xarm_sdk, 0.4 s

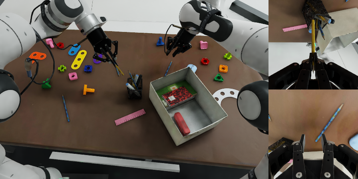R 645 -161 133, -9 39 -92, 13 -91 -40, 38. L 478 102 231, -51 -57 -64, 52 -80 30, 6. Camera -8 -38 847, 51 6 -86, 9 -100 -2
right.set_servo_cartesian([645.4, -160.6, 132.8, -156.6, 2.0, 9.1])
right.set_gripper_position(370)
left.set_servo_cartesian([478.0, 102.1, 231.0, 155.0, 45.1, 14.8])
left.set_gripper_position(59)

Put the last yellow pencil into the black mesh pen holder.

right.set_servo_cartesian([672.9, -174.0, 79.8, -169.4, 14.0, -7.5])
right.set_gripper_position(365)
left.set_servo_cartesian([496.1, 75.6, 259.4, 175.5, 56.9, 46.7])
left.set_gripper_position(0)
